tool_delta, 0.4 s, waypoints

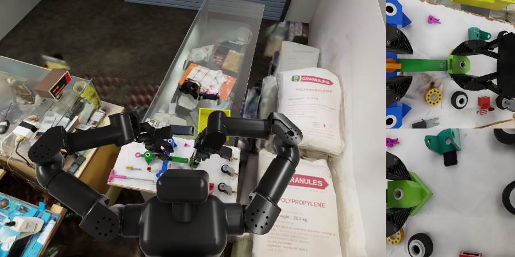R 31 1054 491, -24 97 5, -17 0 -98, 40. L -88 1015 507, 49 87 -7, -14 0 -99, 34. Camera 1091, 2 84 55, 100 -3 0

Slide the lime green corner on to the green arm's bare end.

R498504501499499497460 L500501546500500500502
